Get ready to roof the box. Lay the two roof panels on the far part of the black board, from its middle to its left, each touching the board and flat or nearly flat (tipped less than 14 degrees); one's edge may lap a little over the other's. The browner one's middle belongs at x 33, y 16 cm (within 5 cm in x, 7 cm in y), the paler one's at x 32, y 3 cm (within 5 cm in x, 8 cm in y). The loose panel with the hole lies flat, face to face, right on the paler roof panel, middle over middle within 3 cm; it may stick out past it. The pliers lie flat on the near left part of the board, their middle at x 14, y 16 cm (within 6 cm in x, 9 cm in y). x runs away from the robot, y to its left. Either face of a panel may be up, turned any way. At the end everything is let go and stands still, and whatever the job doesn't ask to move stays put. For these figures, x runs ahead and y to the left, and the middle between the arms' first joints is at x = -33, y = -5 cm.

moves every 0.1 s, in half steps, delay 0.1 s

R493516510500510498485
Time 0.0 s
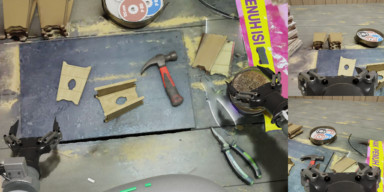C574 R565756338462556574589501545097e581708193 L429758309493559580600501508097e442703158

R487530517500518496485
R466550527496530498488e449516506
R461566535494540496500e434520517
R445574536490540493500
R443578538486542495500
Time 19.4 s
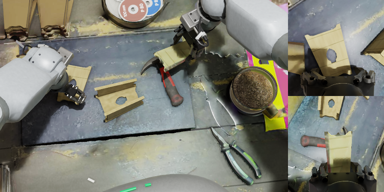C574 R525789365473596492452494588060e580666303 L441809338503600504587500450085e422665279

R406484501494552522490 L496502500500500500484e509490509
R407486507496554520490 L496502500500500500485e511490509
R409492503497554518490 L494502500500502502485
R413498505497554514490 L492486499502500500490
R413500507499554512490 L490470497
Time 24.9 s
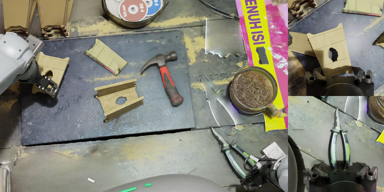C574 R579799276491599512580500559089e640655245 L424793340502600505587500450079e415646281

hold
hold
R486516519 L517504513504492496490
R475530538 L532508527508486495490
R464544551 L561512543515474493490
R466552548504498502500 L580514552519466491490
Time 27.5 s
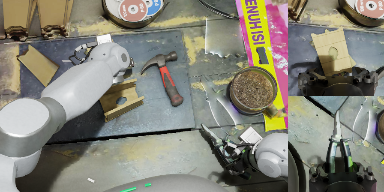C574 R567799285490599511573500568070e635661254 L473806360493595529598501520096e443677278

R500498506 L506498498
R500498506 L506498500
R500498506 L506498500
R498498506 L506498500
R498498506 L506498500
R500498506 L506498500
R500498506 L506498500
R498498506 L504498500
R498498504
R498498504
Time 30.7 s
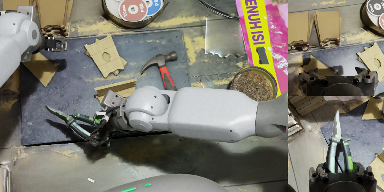C574 R457787306448585502534519592070e580687288 L429780368501596529600500495096e409652277

R447576536515490465490e332458551 L496500500
R475570536515494467490
R494560522508498477490
R495546514505500484490
R497532510503500492490e454492498 Le509486509
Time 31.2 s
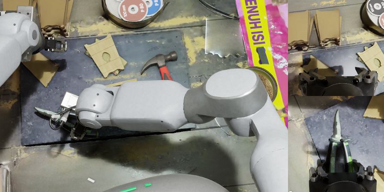C574 R449804314470595507532503595070e547683296 L429780368501596529600501495096e410649278

R496522506 Le511484511
R498510506502498498514
R502506504502500498514
R500502496500502500512
R498502496
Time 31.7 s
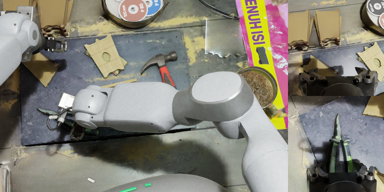C574 R448808316473596509532500595080e541683295 L429780368501596529600501495096e412648280

R500502496
R500502496
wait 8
R496482500504498506500
R490462499507496513500
R492428497512492527500
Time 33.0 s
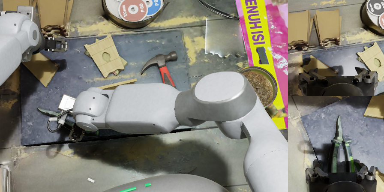C574 R447806315470595510531500595082e545682295 L429780368501596529600501495096e412648280

R494406496517488539500e612466533
R531404490506496521500e600454534
R559410487496504498500
R542424495495506492500
R530448498493506489500
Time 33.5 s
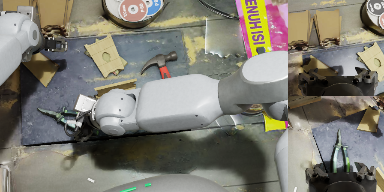C574 R452785313457589514530499596082e564674302 L429780368501596529600501495096e412648280

R514476501496504494500e496466520
R502488506e491472515
hold
R500502496
hold
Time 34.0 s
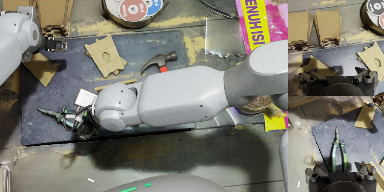C574 R455780313461591513532500595082e565669304 L429780368501596529600501495096e412648280

hold
hold
hold
hold
hold
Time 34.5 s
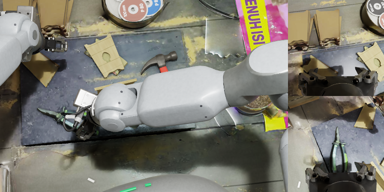C574 R455780313461591513532500595082e565669304 L429780368501596529600501495096e412648280

hold
hold
hold
hold
hold
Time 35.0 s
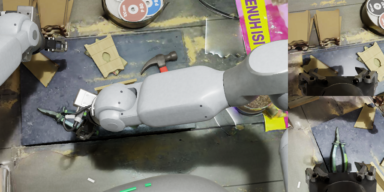C574 R455780313461591513532500595082e565669305 L429780368501596529600501495096e412648280

hold
hold
hold
hold
hold
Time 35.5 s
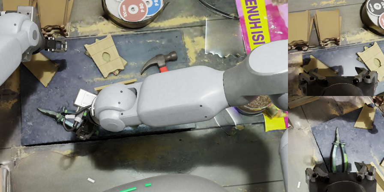C574 R455780313461591513532500595082e565669305 L429780368501596529600501495096e412648280

done
